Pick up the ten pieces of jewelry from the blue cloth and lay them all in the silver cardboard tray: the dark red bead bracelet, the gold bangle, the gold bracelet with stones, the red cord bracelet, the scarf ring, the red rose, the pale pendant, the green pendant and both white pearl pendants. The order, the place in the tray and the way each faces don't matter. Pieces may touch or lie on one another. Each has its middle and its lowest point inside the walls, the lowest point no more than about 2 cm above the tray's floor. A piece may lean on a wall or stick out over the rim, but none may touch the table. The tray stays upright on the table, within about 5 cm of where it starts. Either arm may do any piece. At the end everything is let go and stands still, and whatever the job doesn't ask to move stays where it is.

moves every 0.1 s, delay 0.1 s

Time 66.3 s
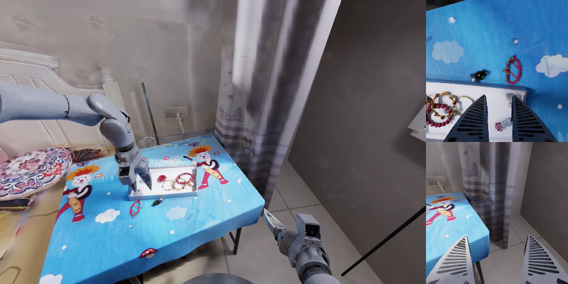C536 R564641339515545588599499484119e548581180 L421653364502600505401503485053e408513307 E500536

L485499473493502499500
L492499487496501500500
L496499497
hold
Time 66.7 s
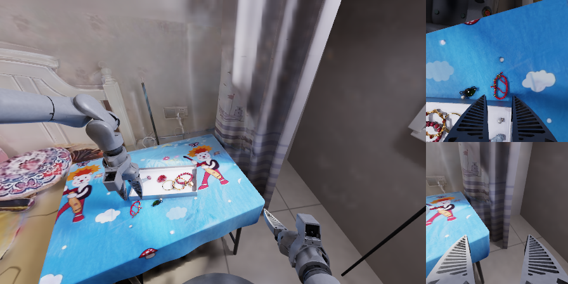C536 R564641339515545588599499484119e548581180 L418652359502600501401502486053e405513304 E500536

hold
hold
L500507494500500500517
L501515487500500499517
L499522490500500500510
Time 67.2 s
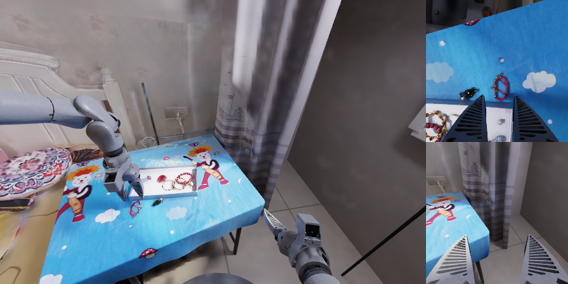C536 R564641339515545588599499484119e548581180 L419655357502600501401502487067e405515304 E500536

L499525496
L500522499
L500517499
L500512500
